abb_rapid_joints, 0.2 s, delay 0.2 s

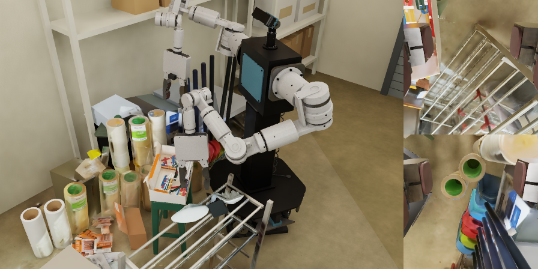R joints 14 50 10 -105 101 103 33, 377 -329 717, 10 0 -99, 52 -85 5, 101. L joints 19 99 145 76 125 130 46, 427 159 500, 0 19 -98, -89 46 9, 102. Camera 882 1464 1756, -29 -77 -56, -94 35 0
T_ROB_R: MoveAbsJ [14.2,49.7,10.0,-105.3,100.7,102.9,32.8], vmax, fine, tool0;
T_ROB_R: g_MoveTo 101.0;
T_ROB_L: MoveAbsJ [19.4,99.4,145.5,76.0,125.3,130.1,46.5], vmax, fine, tool0;
T_ROB_L: g_MoveTo 101.6;

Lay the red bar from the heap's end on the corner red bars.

T_ROB_R: g_MoveTo 100.8;
T_ROB_L: MoveAbsJ [19.8,97.7,144.1,77.5,124.8,130.3,47.1], vmax, fine, tool0;
